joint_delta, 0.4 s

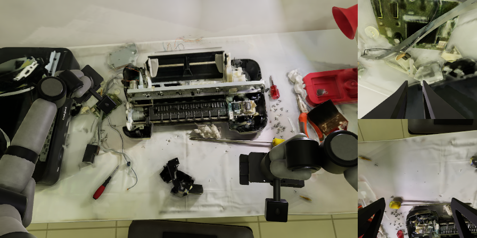R joints -12 79 -18 -141 -28 -49 -84, 296 -180 158, -2 0 -100, -2 100 1, 89. L joints -25 39 -19 -81 -68 -25 -68, 554 342 61, 26 22 -94, -79 61 -8, 20. Camera 153 -30 888, 36 9 -93, 8 -99 -6

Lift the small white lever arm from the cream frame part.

L474444507593442475548501
